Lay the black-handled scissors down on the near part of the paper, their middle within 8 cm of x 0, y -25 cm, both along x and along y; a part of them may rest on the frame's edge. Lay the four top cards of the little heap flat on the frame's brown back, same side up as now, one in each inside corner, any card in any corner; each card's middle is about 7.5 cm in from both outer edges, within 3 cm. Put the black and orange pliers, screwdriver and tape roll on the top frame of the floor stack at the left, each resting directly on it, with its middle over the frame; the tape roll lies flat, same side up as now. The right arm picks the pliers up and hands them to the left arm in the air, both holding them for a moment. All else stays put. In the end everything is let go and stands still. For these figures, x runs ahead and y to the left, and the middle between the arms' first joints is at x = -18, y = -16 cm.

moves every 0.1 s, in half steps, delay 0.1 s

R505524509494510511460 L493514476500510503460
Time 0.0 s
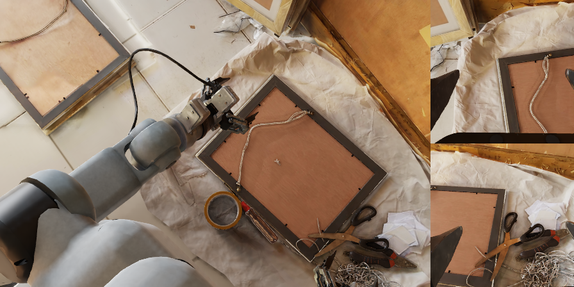C579 R579780239547558566582498443101e500705118 L521784334561560551563502422102e404726239

R510548516485520522460 L487530452500520506460
R512554527479530534460 L475554422497540514460
R512558530475536540461e563596578 L471566400495556518460e415446584
R515550536475538543473e687582542 L464568402495564521471e423444610
R515554530471532542485e722570550 L468566400495566521483
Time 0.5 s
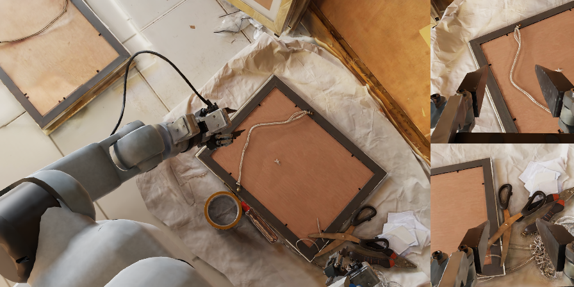C579 R581792242542579544564508424044e505720132 L517794317569567529534505406043e392719250

R511564523465536550500e705566589 L468562406495566521500
R515568522461540554500e660566629 L469562407495566521500
R519574523459544556500e617566662 L470564405498562518500
R523576530461544554500e588554679 L468568400497558517500
R525568534472532538500e568528634 L472558413495538513500
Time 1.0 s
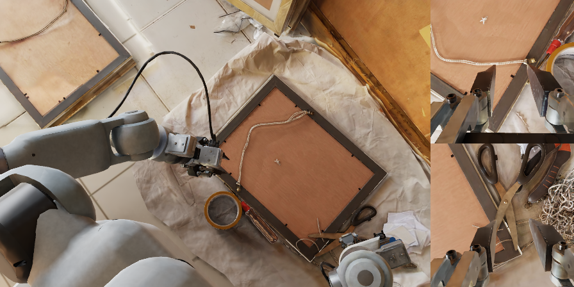C579 R583807247514598512534506406035e538734152 L509810291560579487476502403032e386711274

R525564523483520522500 L480542442500518506500
R510540504490510510500 L489522466500506503500
R500516500e514498509 L496508484
Re511496495
hold
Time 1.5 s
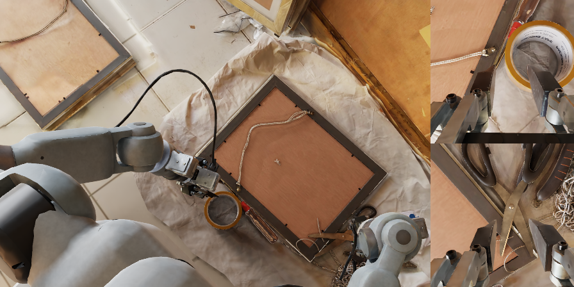C579 R586816252500600500520500402035e547737170 L506817280554581479464500407032e388712277

hold
hold
R500530500 L514522497
R501558499 L528546492
R497572491e534488492 L533554485
R496568493e543486492 L529550486
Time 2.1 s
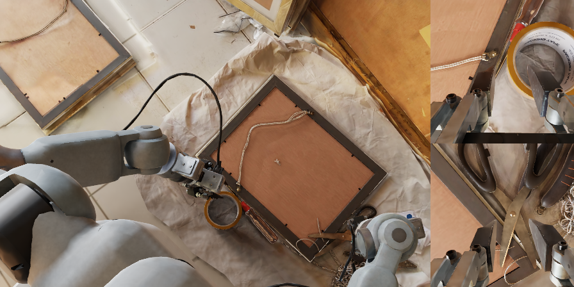C579 R586823252500600501520501402035e548737170 L510822279555581479464500407032e392716276

R504552490 L521538491
R500538494 L516528493
R500518497e523492498 L506516497
R500506500e523492495 L501506499
R506500497
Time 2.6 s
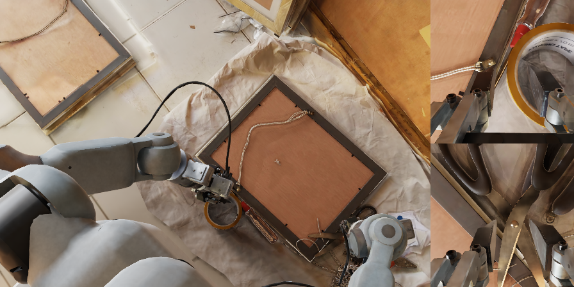C579 R586833251500600500520500402035e555735169 L514829278554581479464500407032e397721274

hold
R500500500500500500466 L500500500499500501468
R500500500500500500466 L500500500499500501468
R500500500500500500477 L500500500500500500479
R501500499500500500483 L500500500500500500489
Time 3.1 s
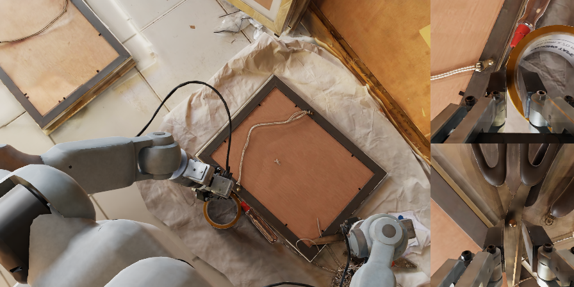C579 R586833251500600500521500402018e556734169 L514829278554581479464500407012e397721275

R500500500500500500483 L499500499500500500489
R500500500500500500483 L499500499500500500489
R500470500 L499470499
R500440500 L499440499
R503422506e534480475 L506420503
R504420507e546474476 L508418503
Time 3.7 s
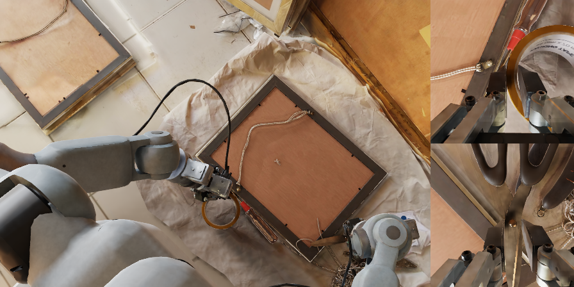C579 R585826251499600499520499402018e557734168 L513823277553582479464499407012e395719275

R507450504 L506448500
R498482510 L504478502
R496500501
hold
hold
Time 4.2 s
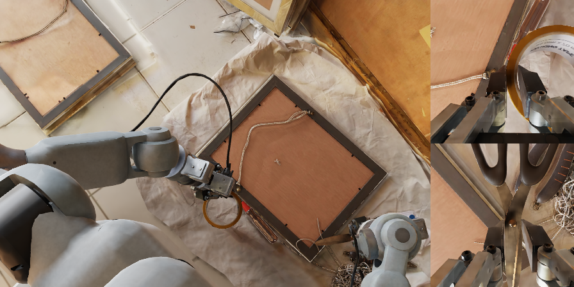C579 R586818251500600500521500402018e562731164 L514814278554581479464500407012e391715277

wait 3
R475498491501504499490 L477496525500496500490
R452498479500506497490 L454492547500490500490
R416498461500514497490e476496449 L423488582501480501490
R396496452500522494490e466494438 L409484596501472501490
R380496446502524493490 L397484607501466501490
R375494451502526493490 L399482602501464501490
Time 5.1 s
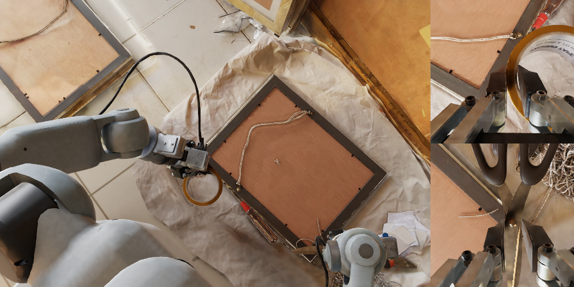C579 R570818243505600500506499400018e555730154 L498811294557581487480499402012e382705276

R374496449500526494490 L396484605501462501490
R375500451502524496490 L396484605501458501490
R386530454501516499490 L388490599501454501490
R396558458500508500490 L385490594501454501490
R438576470 L375496584501452501490
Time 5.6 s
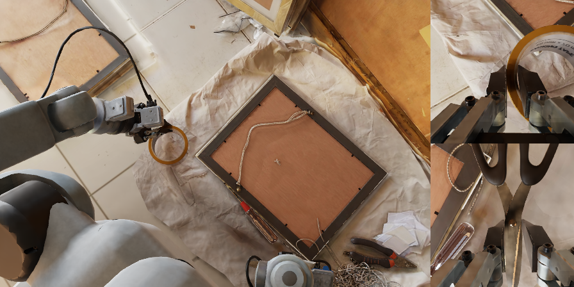C579 R543821231511599500486501401018e537730143 L473806320558581509516499401012e372693267

R468582481 L371494582503450500490
R497562491 L364500569501450501490
R499542493 L364500569501452501490
R500518500 L363502565501454501490
R499506501 L361502563501454501490
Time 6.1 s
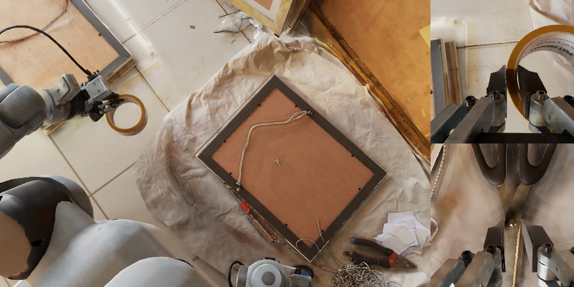C579 R537835228511599499485500401018e532731143 L442805339549581532556499417012e370689251

L359504561500454503490
R499504499 L359502561500456503490
R499504499 L360502562501460501490
R499504499 L363502562500464500490
R499504496 L361506561500468500490
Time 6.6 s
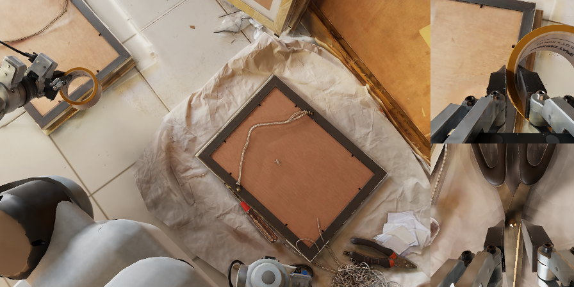C579 R537835228511599499485500401018e532731144 L408805354534581548582500443012e371691245

R499504496 L359508561501472501490
R500502497 L361522561501482501490
L363536559501492501490
R499504499 L393564542
R499502499 L425588520497496503490
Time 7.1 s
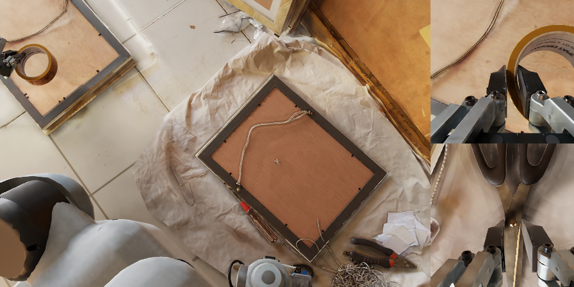C579 R537835228511599499485500401018e532731144 L377810369527580554590500456012e373696256

R499502496 L466576502
R499502496 L482548501
L496522501
L500510500
hold
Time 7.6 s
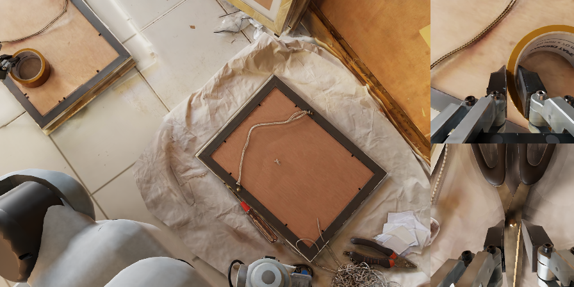C579 R537835228511599499485500401018e532731144 L370822370525581553590500457012e378704266

hold
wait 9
R499502499500500500518 L500500500500500500540
R499502499500500500518 L500500500500500500540
R499502499500500500516 L499500499500498500540
R499500499500500500505 L499500499500498500540
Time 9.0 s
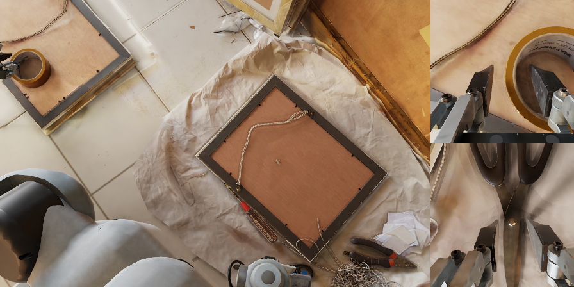C579 R537836228511599499485500401032e532731144 L370822371525581553590500457044e379704266

L500500497500500500528
L499502496500500500516
hold
hold
hold
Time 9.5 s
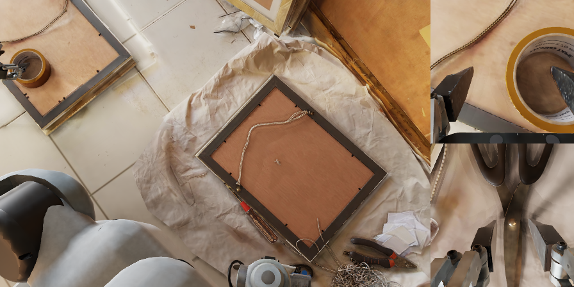C579 R537836228511599499485500401034e532731143 L370822371525581553590500457077e378703265

hold
R499468499 L497466494
R499436499 L497432489
R537408512503502500500 L542416471
R572398520504504502500 L589416457501504499500
R623432524506506500500 L633440445504516496500
R642468527507506502500 L643458449507522496500
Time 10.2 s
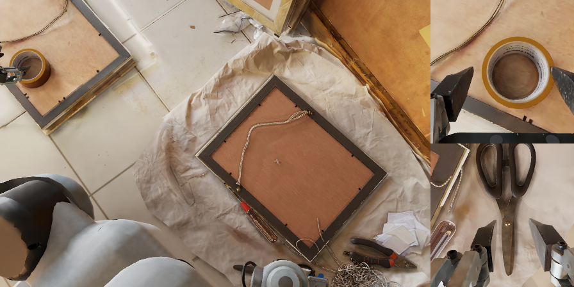C579 R544820227508600497484498401034e538729141 L379808363525581553590500457077e372694251

R658492518503508500500 L648480447507526496500
R657498516501510501500 L646490444506528497500
R655500515503510503500 L646494444506530494500
R657500513501510501500 L646494444506532494500
R654500510500510503500 L641498442507534496500
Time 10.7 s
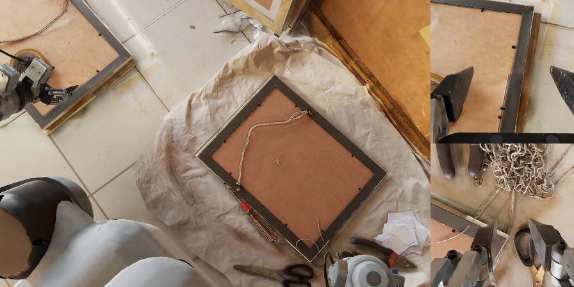C579 R579819232503600499478500402034e553728146 L413803349539577550578501437077e372691240

R651500513501508504500 L644496442509536495500
R654502510501508501500e577482548 L643498441509536495500
R651502510500508500500e578478553 L643496444509538495500
R623502507 L643494441509540495500
R592502506 L641494442509540495500
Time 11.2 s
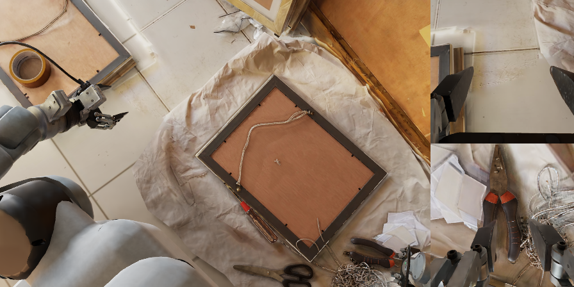C579 R615820235500600500473500404034e569725158 L447803335556573540554505416077e372692241

R547502502 L640494435509540495500
R515498505 L637494435509538495500
R500498506e517486495 L634494429509538495500
R498496507e520484492 L633492425509538495500
R506496500 L630492422507536493500
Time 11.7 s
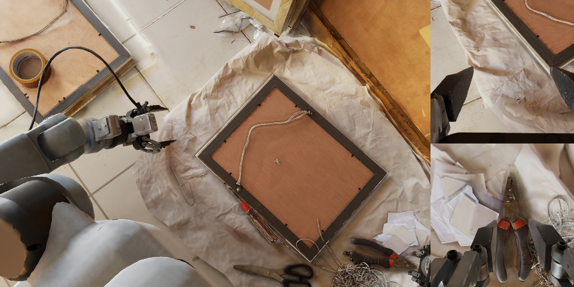C579 R623821235500600500472500404034e574723162 L480803318569568524523511403077e375698249

R501496504 L629492421507536493500
R500496506 L628494419507534496500
L628494419507532496500
Re519484493 L629492418506528494500
Re521482491 L629492418504526496500
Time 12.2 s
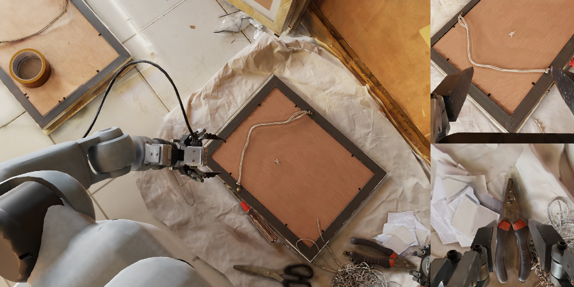C579 R623820235500600500472500404034e576722162 L511802298576565507494518402077e383710257

R503498497 L629492418504522496500
L628490422504516496500
L600494434500508497500
L577496451
Re514486495 L537500478
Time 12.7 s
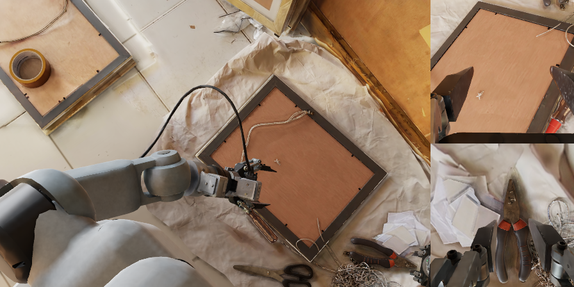C579 R623820235501600500472500404034e578720161 L539801279578563498481520404077e397724258

Re513488496 L514500492
R504500499
hold
hold
hold
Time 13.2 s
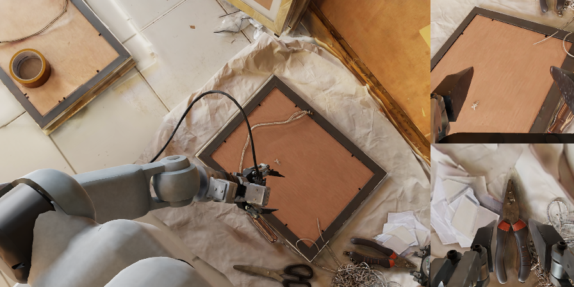C579 R623820235501600500472500404034e579719160 L543801277578563498481520404077e400726257

hold
hold
hold
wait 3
R497528500
R493556501
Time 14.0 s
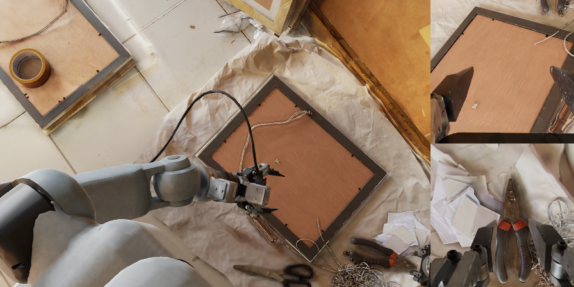C579 R624821236501600500472500404034e579719161 L543801278578563498481520404077e400726258

R489570500
R492568497
R499550496
R497536497
R499516501
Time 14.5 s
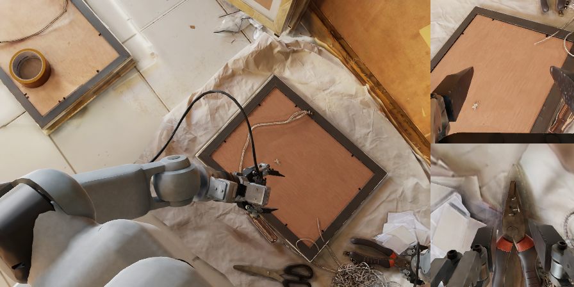C579 R623835235501600500472500404034e577722166 L543801278578563498481520404077e400726258

R497506500
hold
hold
R499500501501500501466
R499500501501500501466
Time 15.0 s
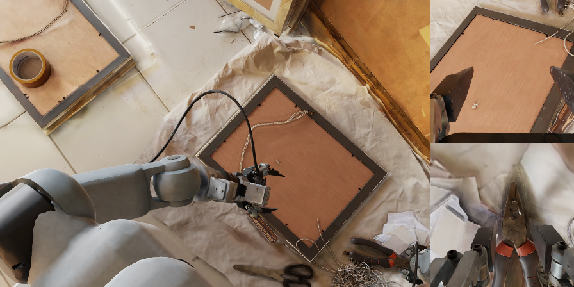C579 R623836235501600500472500404029e577722167 L543801278578563498481520404077e400726258

R499500501500500500477
R499500501500500500477
R500500500500500500477
R500470500
R500440500
R506420506
R504420510
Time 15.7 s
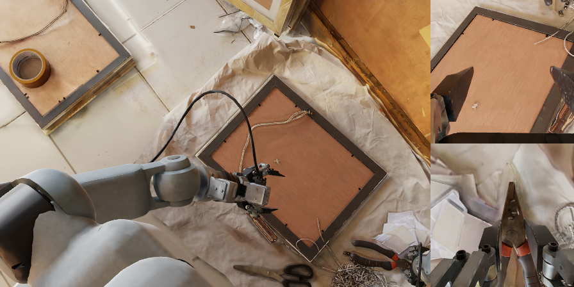C579 R622829234500600499472499404024e578721164 L543801278578563498481520404077e400726258

R500452508
R501482507
hold
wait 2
R480496517503500500490
R458492532504498499490
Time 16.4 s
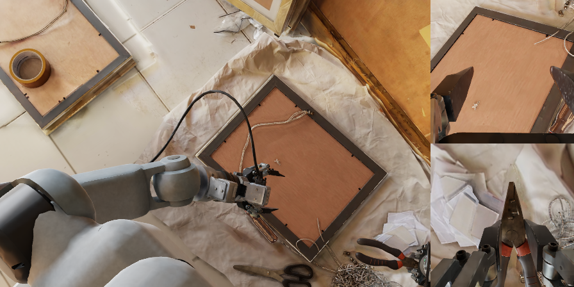C579 R622821236500600500472500404024e578719161 L543801278578563498481520404077e400726258

R427486556510494499490
R406482573514492497490
R395482581518490496490
R394480583521490496490
R394480580518492496490
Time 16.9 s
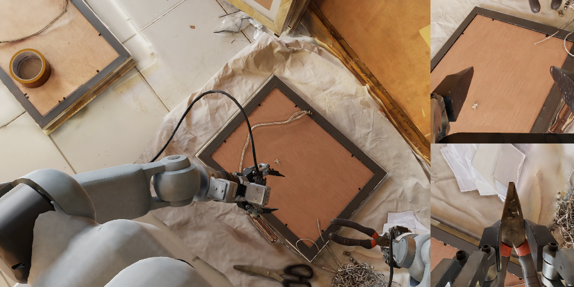C579 R603818250503599511476511404024e573723159 L543801278578563498481520404077e400726258

R394480580517492498490
R392480581511494500490
R395480576506496500490
R417482563
R438484551
